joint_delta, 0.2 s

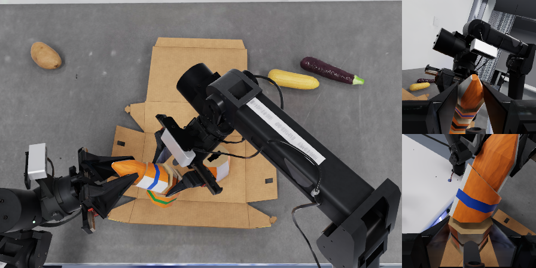R joints 42 116 113 -80 -49 -83, 220 65 208, -43 63 -65, 81 59 4, 50. L joints -12 48 19 48 56 -33, 212 109 280, 36 -92 17, -90 -29 32, 34. Camera -15 -15 848, 46 2 -89, 2 -100 -1

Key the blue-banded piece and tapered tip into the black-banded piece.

R500500500500500500458 L492521490526490506466
